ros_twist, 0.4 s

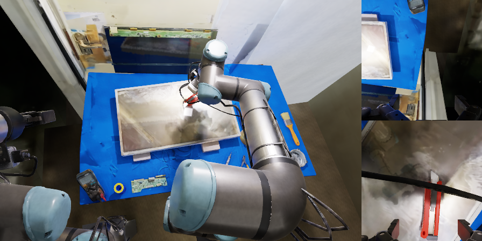R 527 -261 149, 9 -3 -100, 82 57 5, 88. L 369 290 419, 49 1 -87, -2 100 0, 87. Camera 82 -8 983, 36 -15 -92, -19 -98 9

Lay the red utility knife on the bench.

right_twist: {linear: {x: 0.003, y: -0.001, z: -0.050}, angular: {x: 0.00, y: 0.01, z: -0.02}}
right_gripper: {position: 0.088}
left_twist: {linear: {x: 0.000, y: 0.000, z: 0.000}, angular: {x: 0.00, y: 0.00, z: 0.00}}
left_gripper: {position: 0.087}
